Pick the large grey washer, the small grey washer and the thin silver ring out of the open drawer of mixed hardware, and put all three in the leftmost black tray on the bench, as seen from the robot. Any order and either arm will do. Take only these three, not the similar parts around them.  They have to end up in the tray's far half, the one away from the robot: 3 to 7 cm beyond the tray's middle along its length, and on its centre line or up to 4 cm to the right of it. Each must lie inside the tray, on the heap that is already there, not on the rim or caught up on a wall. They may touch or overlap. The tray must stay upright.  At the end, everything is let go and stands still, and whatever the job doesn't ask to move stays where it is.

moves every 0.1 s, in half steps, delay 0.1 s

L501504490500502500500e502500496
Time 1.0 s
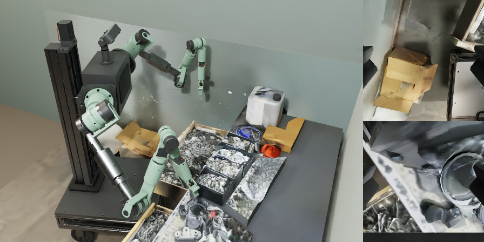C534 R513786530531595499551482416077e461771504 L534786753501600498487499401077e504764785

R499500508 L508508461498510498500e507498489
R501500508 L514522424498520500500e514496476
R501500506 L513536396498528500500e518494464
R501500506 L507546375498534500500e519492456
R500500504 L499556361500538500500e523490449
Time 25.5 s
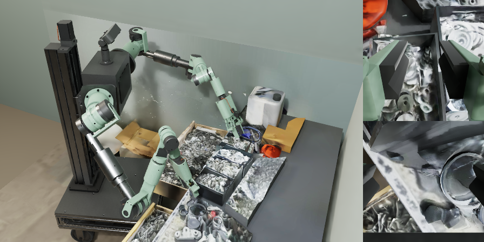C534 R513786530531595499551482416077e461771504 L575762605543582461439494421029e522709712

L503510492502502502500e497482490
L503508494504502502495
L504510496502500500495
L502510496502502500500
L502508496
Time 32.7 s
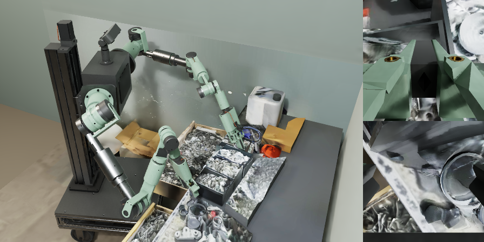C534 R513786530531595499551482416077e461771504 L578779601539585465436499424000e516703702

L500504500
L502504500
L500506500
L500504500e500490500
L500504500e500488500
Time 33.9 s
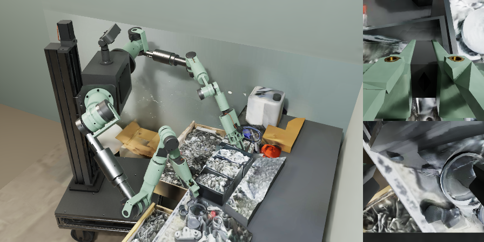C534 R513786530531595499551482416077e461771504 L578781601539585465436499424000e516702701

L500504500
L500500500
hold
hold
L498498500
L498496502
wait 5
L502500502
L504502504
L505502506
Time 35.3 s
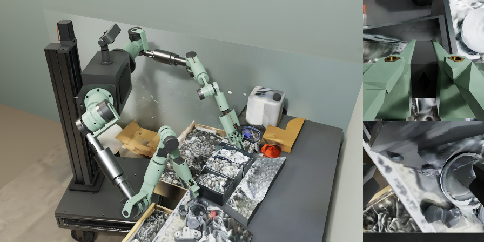C534 R513786530531595499551482416077e461771504 L578781601539585465436499423000e516702702

L505502506
L505502508
L505502506
L505502506
L502484504
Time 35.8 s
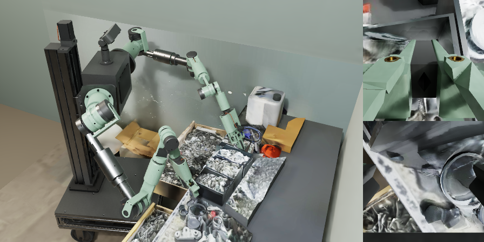C534 R513786530531595499551482416077e461771504 L579781603539585465436499423000e517701703

L502466502
L500448502
L496438502
L484432516492496497523
L469430529481490496523
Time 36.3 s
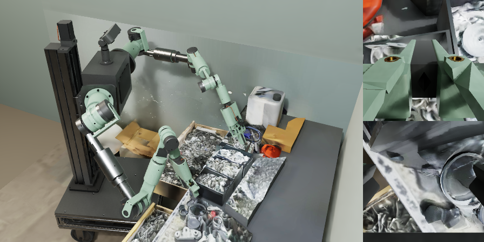C534 R513786530531595499551482416077e461771504 L578770604540585465437498423001e519695707

L472426539481490494532e536444595
L472428537481492494516e527450582
L472428535481492494509
L472428535481490494500
L486460522489494495500
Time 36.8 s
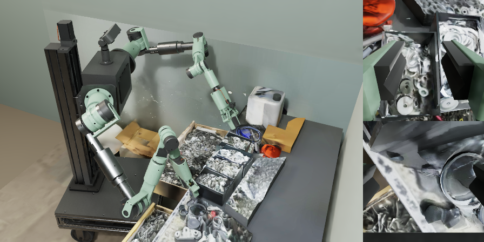C534 R513786530531595499551482416077e461771504 L569751613547575455445485418033e527684727

L499490506
hold
hold
hold
L505508493502502502476
L511518487504502504476
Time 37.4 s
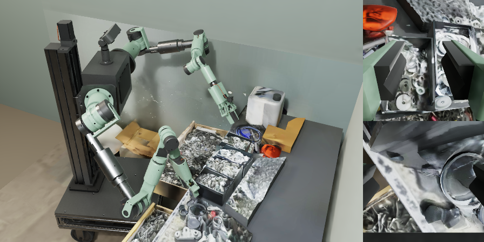C534 R513786530531595499551482416077e461771504 L568747614549573453445484418029e527682731

L510520485504500504484
L510520485504502504500
L510520485506502503500
L510520485506500503500
L508520483504502504492
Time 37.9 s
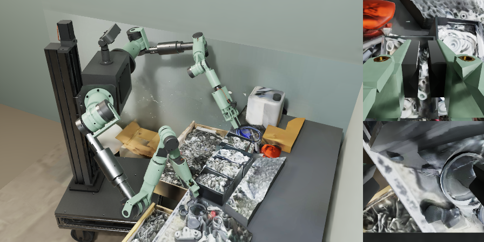C534 R513786530531595499551482416077e461771504 L572752610546577456445486418007e526684725

L508522485504502504492
L509522487
L510522485504502504500
L510522485506502503500
L506522485504500504500
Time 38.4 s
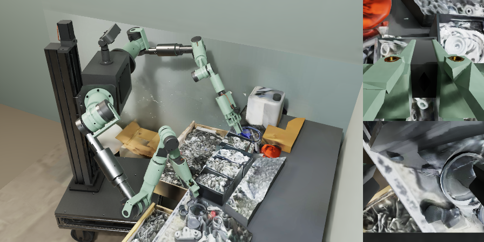C534 R513786530531595499551482416077e461771504 L575759606543581459444488418000e523687717

L507524487504502504500
L509524491504502504500
L507524491504502504500
L507524489504502504500
L505522489504500504500
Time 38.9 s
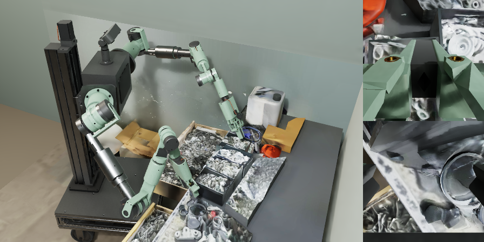C534 R513786530531595499551482416077e461771504 L577764604540583462442490419000e521691710

L503522492504500502500
L503516494504502502500
L502516496
L500516498
L500516500
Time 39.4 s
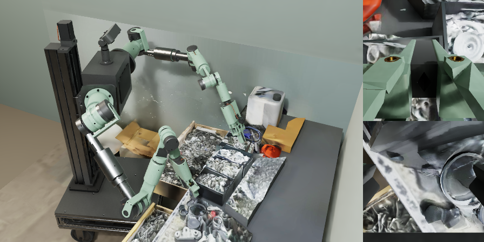C534 R513786530531595499551482416077e461771504 L578770602538585464442492419000e518695704

L500514500
L500512500
L500510498
L500510498
L500508500
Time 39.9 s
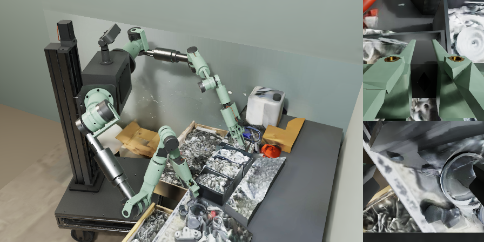C534 R513786530531595499551482416077e461771504 L578773602538585464442492419000e518696704

L500506500
L500506500
L502506500
L502506500
L498506498
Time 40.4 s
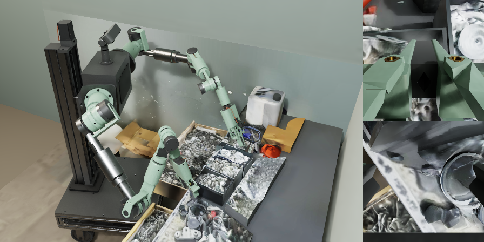C534 R513786530531595499551482416077e461771504 L578775602538585464442492419000e518697704

L500504500
L500504500
L500506498
L500504500
L500504500e500492500
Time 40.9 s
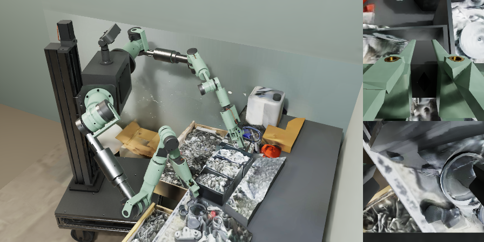C534 R513786530531595499551482416077e461771504 L578776602538585464442492419000e517698704

L500506500
L500504498
L500504498
L500504500
L502504500
hold
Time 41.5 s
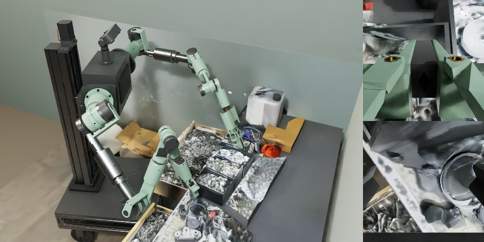C534 R513786530531595499551482416077e461771504 L578777602538585464442492419000e517698704

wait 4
L498500498
L498502496
L500504496498498500500
hold
L500502498
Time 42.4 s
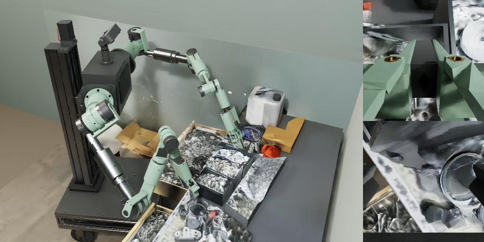C534 R513786530531595499551482416077e461771504 L578778601538585464443491419000e517698703

L498504496
L500504498
hold
L498502498
L498504498
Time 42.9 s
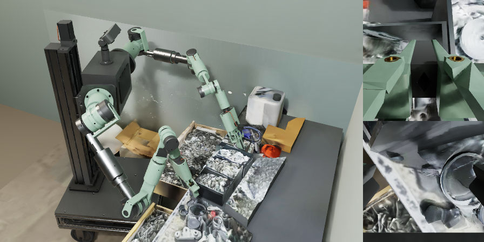C534 R513786530531595499551482416077e461771504 L578779601538585464443491419000e517699703

L500504500
L500504500
L500504500
L500504500
L500504500
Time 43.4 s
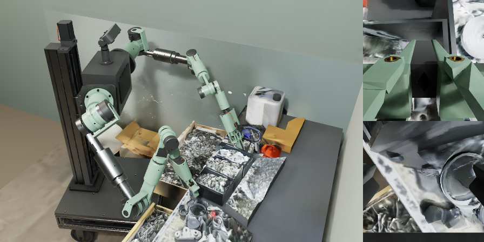C534 R513786530531595499551482416077e461771504 L578780601538585464443491419000e517699703

L500504500
L500504498
L500504498
L498504500e500490498
L498504500e500490500
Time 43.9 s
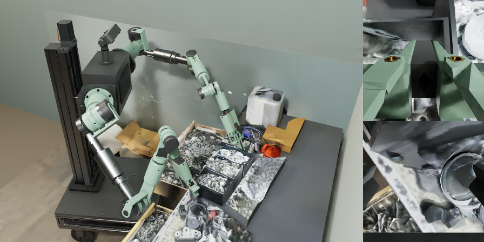C534 R513786530531595499551482416077e461771504 L578781601539585464443491419000e517700703

L500504500
L500504500
L500504500
L500500500
L500500500
L500500502
L498498500
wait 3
L500502502
L500504502
hold
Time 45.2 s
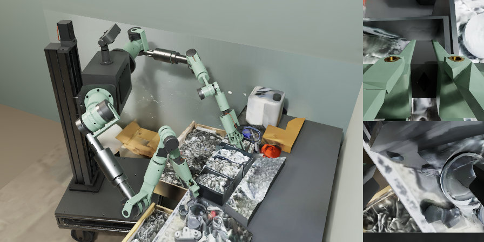C534 R513786530531595499551482416077e461771504 L578781601539585464442491419000e517699703

L502502504
L502502504
L502502504
L502502504
L502502504
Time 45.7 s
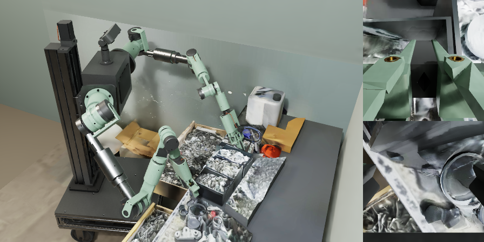C534 R513786530531595499551482416077e461771504 L578781601539585463442491419000e517699703

L502502502
L500502502
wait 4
L502502502
L504502502
L502502502
hold
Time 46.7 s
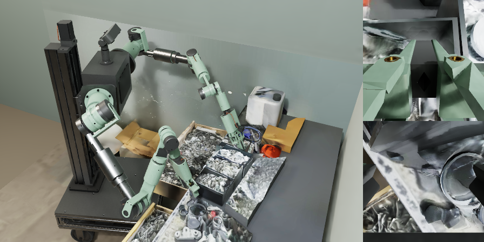C534 R513786530531595499551482416077e461771504 L579782602539585464443491419000e517699704

L502502502
L502502504
L502502504
L502502502
L502502502
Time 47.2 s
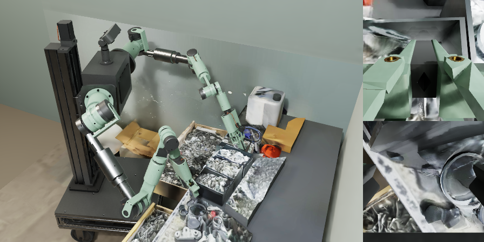C534 R513786530531595499551482416077e461771504 L580782603539585464443491418000e518700704

L502502502
L502504502
hold
hold
hold
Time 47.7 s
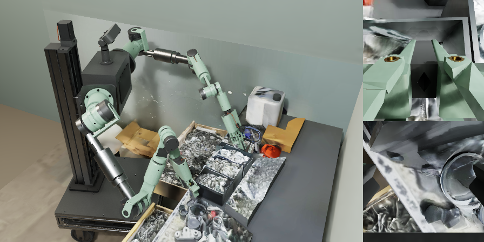C534 R513786530531595499551482416077e461771504 L580782603539585463443491419000e518699704

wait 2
L500492500
L500484500
L500466500
L498452500
L496452500500500500520
L492456501500500500520
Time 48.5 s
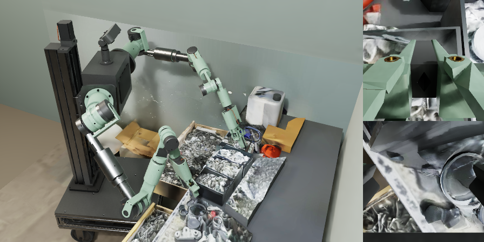C534 R513786530531595499551482416077e461771504 L580776604539585464443492418001e518696705

L490460501500500498532
L490464501500500498519
L494480501500500500511
L500494500
L500498500
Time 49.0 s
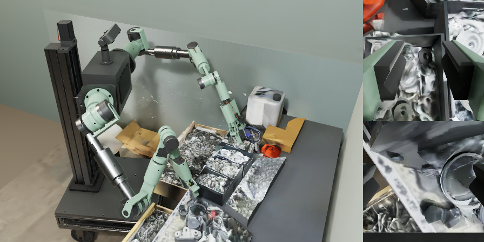C534 R513786530531595499551482416077e461771504 L578768604539585464443492418033e519688709

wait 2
L489468509493500495500
L480438522487498491500
L480428534485498490500
L474434537485498490500
L470438541487498489500
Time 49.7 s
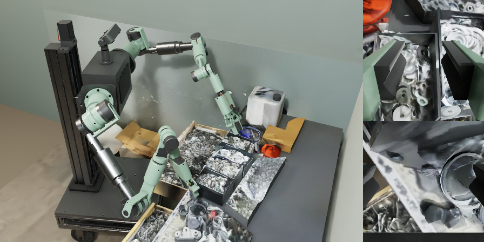C534 R513786530531595499551482416077e461771504 L572755610545578456445486418033e524681722

L466440544487498489500
L485466526491498493500
L501490508
L500498500
hold
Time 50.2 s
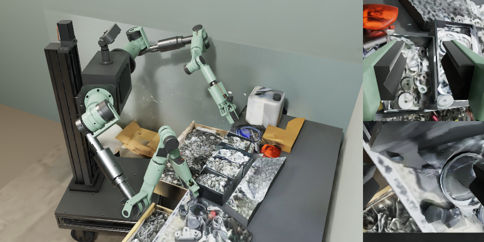C534 R513786530531595499551482416077e461771504 L568747615549573452445483418033e526676732

hold
L496504500502502500500e500504498
L488512503508504499500e503520494
L479522506514506499500e507540489
L469536509518510500500e509558487
L462544516521512504500e508574485
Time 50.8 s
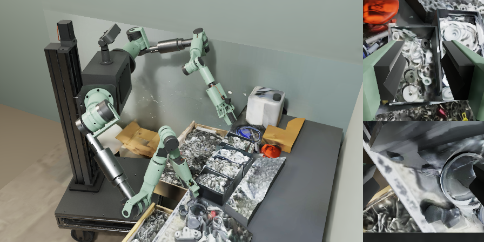C534 R513786530531595499551482416077e461771504 L565751617548576456441491420033e527682731

L457550527525514505500e506586485
L454556539527516507500e502596484
L451560549528516513500e498604484
L448564560530516517500e492606485
L447566566528516519500e487602487
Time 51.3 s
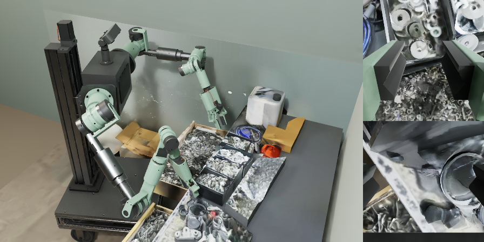C534 R513786530531595499551482416077e461771504 L553765627536588471429506429033e528706727

L449562568524516522500e483596492
L451556566522516522500e481586494
L456548559518514520500e481572494
L467536546512510517500e484554498
L479520526507506511500e490532499
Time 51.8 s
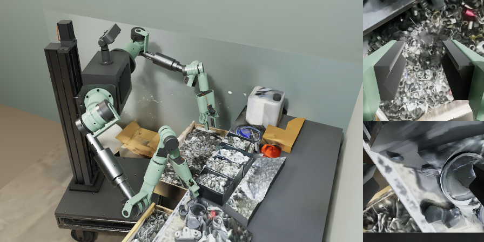C534 R513786530531595499551482416077e461771504 L541779645516598487418505443033e524727725

L491508509e496510498
hold
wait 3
L492526505502502504500e499508506
L470596517508504515500e497526525
L440672539511506529500e495548543
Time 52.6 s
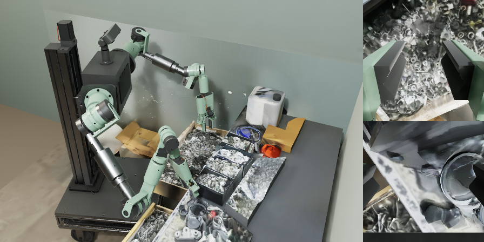C534 R513786530531595499551482416077e461771504 L537786647509599490416502445033e522733727

L416716565514504539500e488560556
L404718583514500541500e484562556
L410682582512496535500e483552548
L440612559508494521500e487534532
L476542525503496508500e495514513
